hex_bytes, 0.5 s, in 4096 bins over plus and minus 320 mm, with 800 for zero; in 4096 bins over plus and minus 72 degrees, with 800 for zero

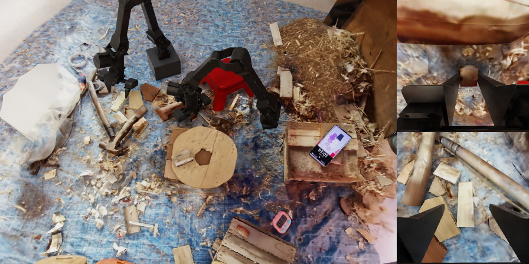R -390 1077 863, -15 90 -42, -94 0 35, 86. L -31 1126 762, 0 100 0, 79 0 61, 29. Camera 1141, 0 86 51, 100 0 0

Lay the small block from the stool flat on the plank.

8008008008008008000137F9802788800800800FFF
